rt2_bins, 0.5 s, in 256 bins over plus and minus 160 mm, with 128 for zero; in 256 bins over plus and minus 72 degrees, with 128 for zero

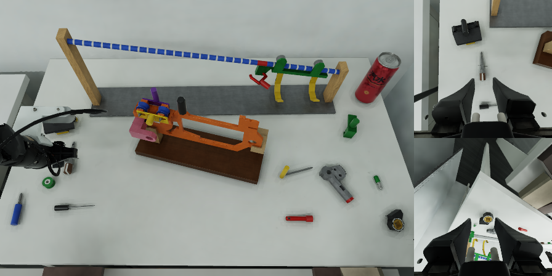R 141 -453 56, 49 26 -83, -53 85 -5, 45. L 302 348 90, 38 5 -92, 3 -100 -4, 34. Camera -4 -7 705, 50 2 -87, 1 -100 -1

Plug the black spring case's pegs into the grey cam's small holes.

0 128 128 128 128 128 128 123 126 126 123 127 130 128 158
